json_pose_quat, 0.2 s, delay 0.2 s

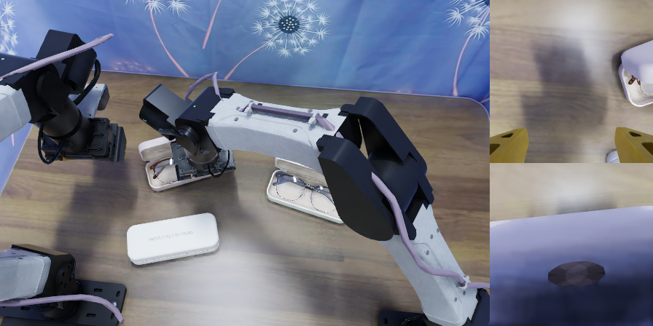R 271 112 22, 29 9 -95, 32 -95 1, 50. L 225 286 114, 21 2 -98, 8 -100 0, 59. Camera -118 -4 709, 50 5 -86, 10 -100 0
{"right": {"position": [0.271, 0.112, 0.022], "rotation": [0.022, -0.975, -0.162, -0.152], "gripper": 0.050}, "left": {"position": [0.225, 0.286, 0.114], "rotation": [0.004, -0.994, -0.038, -0.104], "gripper": 0.059}}

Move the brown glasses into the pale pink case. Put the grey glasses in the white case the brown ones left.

{"right": {"position": [0.273, 0.114, 0.019], "rotation": [0.020, -0.976, -0.163, -0.147], "gripper": 0.046}, "left": {"position": [0.225, 0.286, 0.113], "gripper": 0.060}}
